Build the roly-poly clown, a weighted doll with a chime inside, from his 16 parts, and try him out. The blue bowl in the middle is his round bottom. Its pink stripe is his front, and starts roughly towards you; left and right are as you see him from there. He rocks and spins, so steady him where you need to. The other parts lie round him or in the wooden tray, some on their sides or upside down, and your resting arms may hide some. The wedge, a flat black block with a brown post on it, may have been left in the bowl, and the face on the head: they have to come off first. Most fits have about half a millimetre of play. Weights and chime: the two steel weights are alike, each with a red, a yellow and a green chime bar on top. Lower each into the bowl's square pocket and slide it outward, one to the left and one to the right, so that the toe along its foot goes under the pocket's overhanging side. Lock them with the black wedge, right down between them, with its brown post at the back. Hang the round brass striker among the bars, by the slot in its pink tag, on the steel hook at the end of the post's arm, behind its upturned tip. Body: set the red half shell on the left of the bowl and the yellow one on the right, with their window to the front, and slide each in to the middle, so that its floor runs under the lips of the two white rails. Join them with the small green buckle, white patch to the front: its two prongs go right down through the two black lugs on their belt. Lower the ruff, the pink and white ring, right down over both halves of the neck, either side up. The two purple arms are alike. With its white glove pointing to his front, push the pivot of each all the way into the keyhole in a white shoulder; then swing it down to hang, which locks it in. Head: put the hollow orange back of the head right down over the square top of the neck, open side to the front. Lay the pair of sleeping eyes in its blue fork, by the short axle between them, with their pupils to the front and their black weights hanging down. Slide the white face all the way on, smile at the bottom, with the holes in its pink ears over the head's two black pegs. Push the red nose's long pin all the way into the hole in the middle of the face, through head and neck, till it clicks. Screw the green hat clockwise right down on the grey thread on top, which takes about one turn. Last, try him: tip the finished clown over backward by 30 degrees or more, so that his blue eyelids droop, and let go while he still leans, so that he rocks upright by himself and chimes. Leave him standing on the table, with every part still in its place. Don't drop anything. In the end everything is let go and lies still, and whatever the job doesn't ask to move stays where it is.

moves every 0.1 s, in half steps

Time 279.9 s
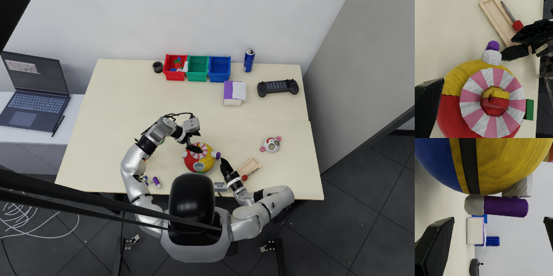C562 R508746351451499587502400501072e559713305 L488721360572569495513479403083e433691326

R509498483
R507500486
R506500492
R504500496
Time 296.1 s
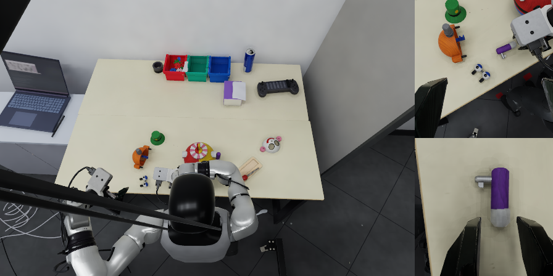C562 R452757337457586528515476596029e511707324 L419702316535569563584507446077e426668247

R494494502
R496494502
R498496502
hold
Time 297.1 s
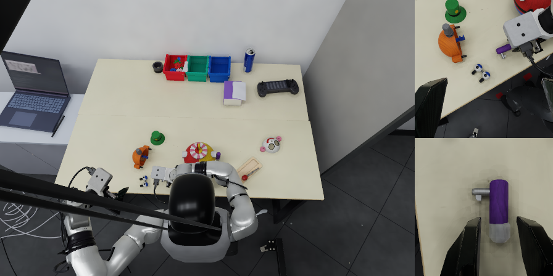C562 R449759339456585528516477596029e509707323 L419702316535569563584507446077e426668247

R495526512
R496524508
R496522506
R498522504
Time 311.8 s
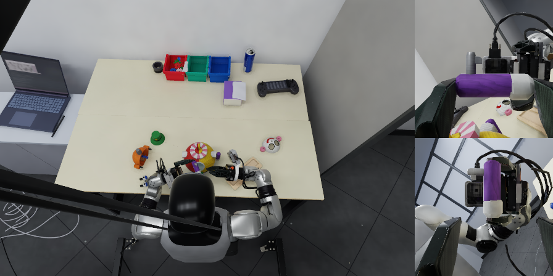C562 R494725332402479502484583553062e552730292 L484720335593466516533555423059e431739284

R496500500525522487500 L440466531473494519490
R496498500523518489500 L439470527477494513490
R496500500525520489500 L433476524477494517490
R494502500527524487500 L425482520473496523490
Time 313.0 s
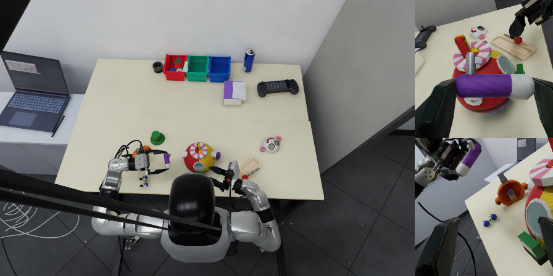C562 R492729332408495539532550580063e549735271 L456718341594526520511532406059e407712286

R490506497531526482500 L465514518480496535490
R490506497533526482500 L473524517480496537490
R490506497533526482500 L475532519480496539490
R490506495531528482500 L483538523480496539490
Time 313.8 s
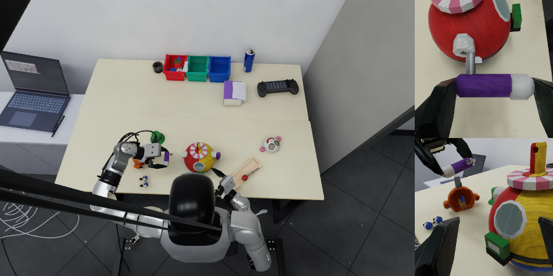C562 R492733332426495568567510574063e539735257 L454729347572569507497513401059e409703300

R488504493521516489500 L505558526484494533490
R490502493516510493500 L503550524487492527490
R490502493508506498500 L497530518493492518490
R492498494 L497520518497494514490
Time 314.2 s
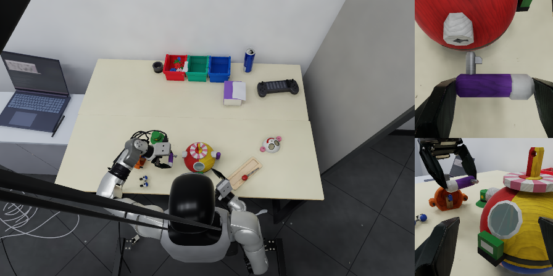C562 R491734332431492572572500569063e536735255 L457737349561579501496504400059e412703306

R492498494 L499516520499494512490
R492498494 L501512520499494510490
R492496494 L499510518499494510490
R494498494 L499506518500496508490e509488516
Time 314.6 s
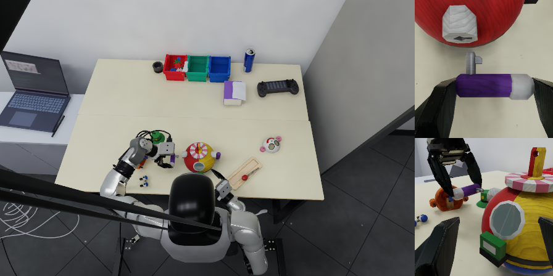C562 R491734332431492572572500569063e536735254 L458741351556583499496502400059e414704309

R496496496 L499506518500496508490e509486516
L501506518500494506490
L503504516500494504490
L499498514
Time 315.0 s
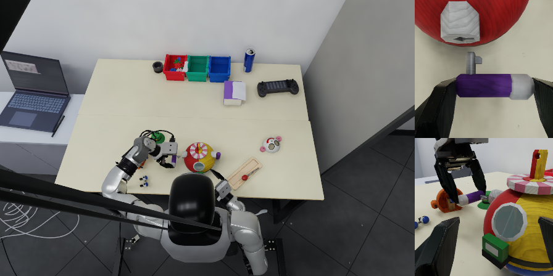C562 R490733332431491572572500569063e536735254 L459743351552585497496499400059e415703311

L495492514
L495490516504496500490
L495490516504496500490
L495488516504496500490
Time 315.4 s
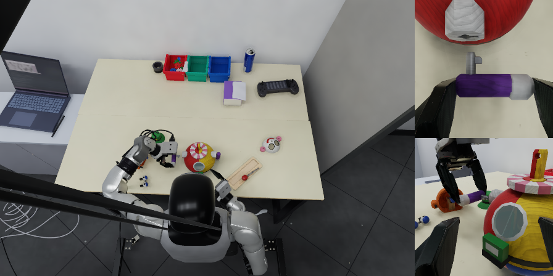C562 R490733332431492572572500569063e536735254 L458743352552586498497500400059e415703312

L499490510
L500492506
L500496504
hold
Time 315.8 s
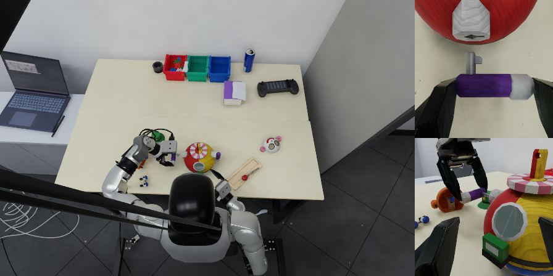C562 R490733332431492572572500569063e536735254 L458742353552585500498501400059e416703312

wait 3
L504500500
L508498498496498502490
L512498497
L514502495494498504490
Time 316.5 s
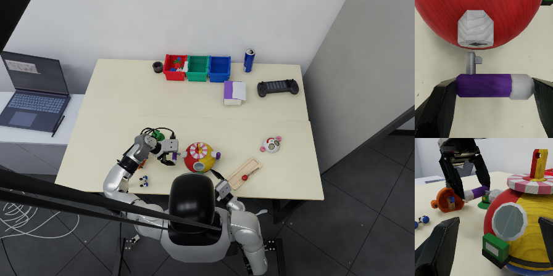C562 R490733332431492572572500569063e536735254 L460741354552586500499500400059e416702313

L508506494494500502490
L502504494
L498504496
L498504498
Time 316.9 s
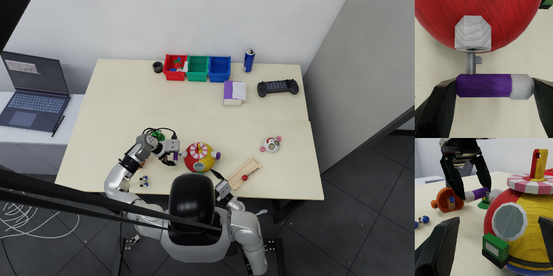C562 R490733332431492572572500569063e536735254 L461741353551586498499499400059e417702313

L498504498
L500504498
L500504498
hold
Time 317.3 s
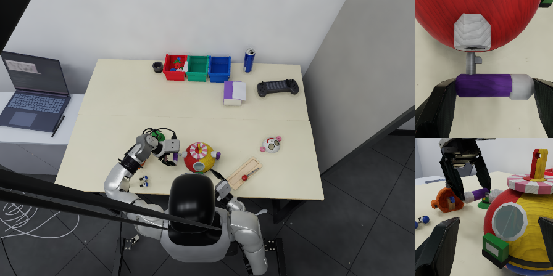C562 R490733332431492572572500569063e536735254 L460742353551586498499498400059e417702313

hold
hold
L502500498
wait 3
L504500498
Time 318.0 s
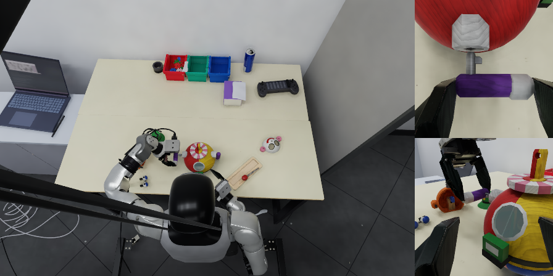C562 R490733332431492572572500569063e536735254 L461742353551586498499498400059e417703313

L508500500
L510500499
L512500499
L512500499
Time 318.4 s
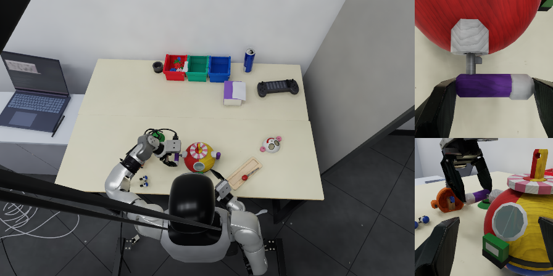C562 R490733332431492572572500569063e536735254 L462742353551586498499498400059e417703314

L514500499
L516500499
L520500499e506490508
L522500495e506492508
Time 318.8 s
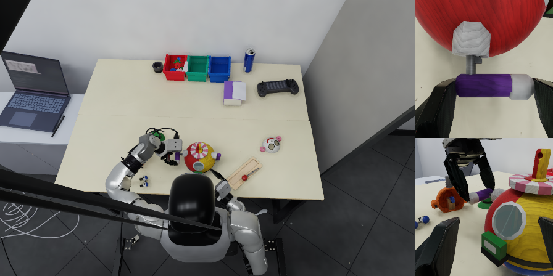C562 R490733332431492572572500569064e536735254 L463742354550587501501500400059e418702315

L523502489496506496490
L519504489496506496490
L517504489496506496490
L515504489496506496490
L515504489496506496490
L515504489496506496490
L515504489496506496490
L515504489496506496490
L515504489496506496490
L515504489496506496490
L515504489496506496490
L515504489496506496490
L515504489496506496490
L515504489496506496490
L509504489496506496490
L501504490496506496490
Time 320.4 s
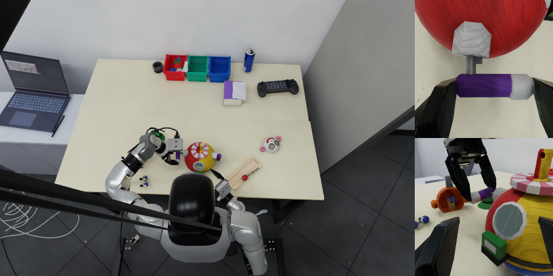C562 R490733332431492572572500569064e536735254 L463741354550587501501500400059e418701315

L497504490496506496490
L493504490496504498490
L496502492
L490500497
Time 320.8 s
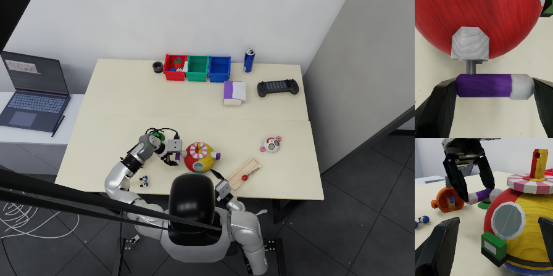C562 R490733332431492572572500569064e536735254 L463742353550586499499499400059e418701314

L484500497
L486500497
L492500498
hold
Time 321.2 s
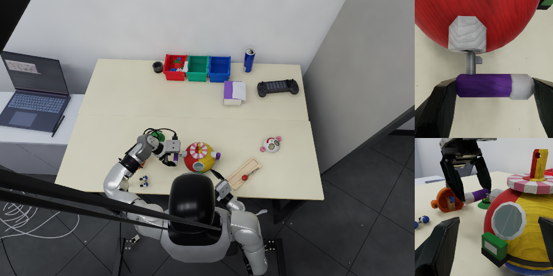C562 R490733332431492572572500569064e536735254 L461742353550586498498498400059e417701314

hold
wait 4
L498498502500502498490
L498500504
L498500504500504496490
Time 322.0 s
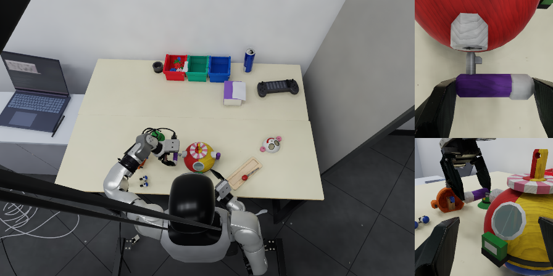C562 R490733332431492572572500569064e536735254 L460742353551586497498498400059e417701314

L500500504
hold
hold
hold
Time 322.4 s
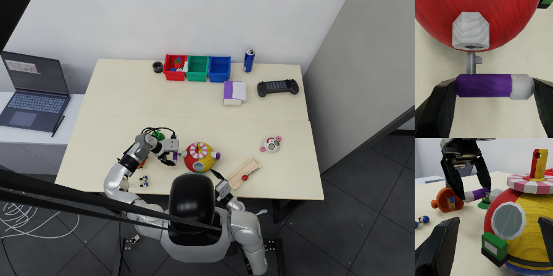C562 R490733332431492572572500569064e536735254 L460742354552585496497498400059e417701314

hold
hold
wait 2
L504500502
L508498502
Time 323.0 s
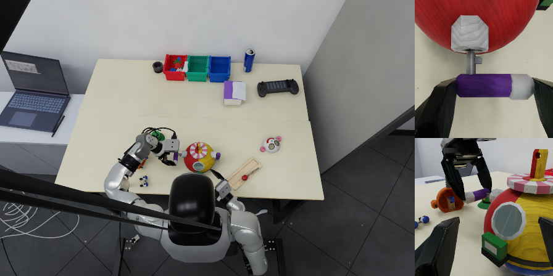C562 R490733332431492572572500569064e536735254 L461742353553585496496497400059e417702314

L510498501
L510500499
L512500497
L514500499
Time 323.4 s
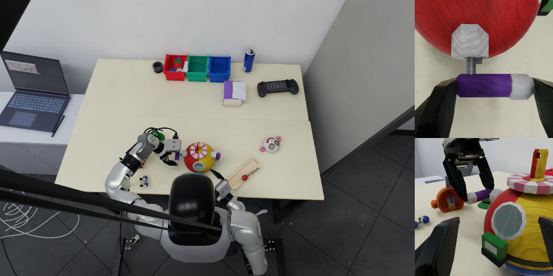C562 R490733332431492572572500569064e536735254 L463742353553585496497497400059e418702315

L514498499
L514500497
L514500497
L514500499
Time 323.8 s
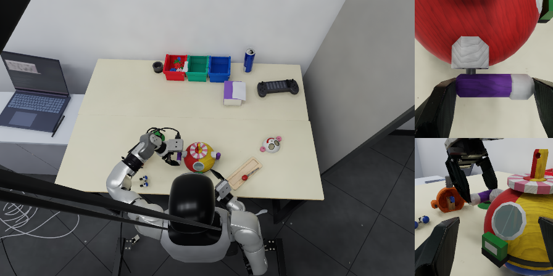C562 R490733332431492572572500569064e536735254 L465742353553585496497498400059e419702315

L510500499
L506500498
hold
hold
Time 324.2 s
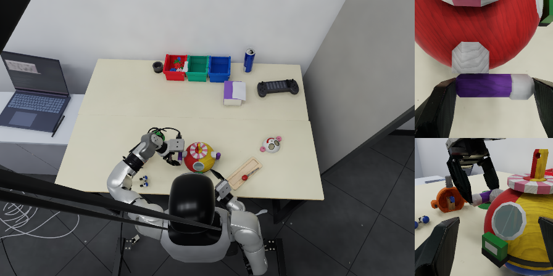C562 R490733332431492572572500569064e536735254 L465742353552585496497497400059e419702316

hold
hold
L500502500514502499490
L500504502526502499490
L502504502534500498490
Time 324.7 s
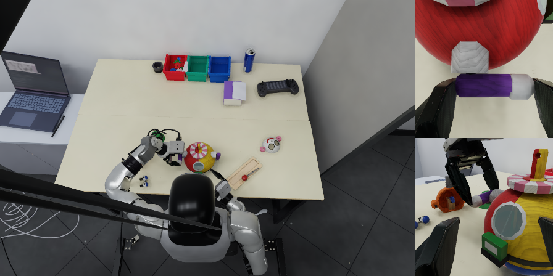C562 R490733332431492572572500569064e536735254 L465742354552585504496507400059e417703313

L502504502536498498490
L502504502538498496490
L502504504540500496490
L502504504540500498490
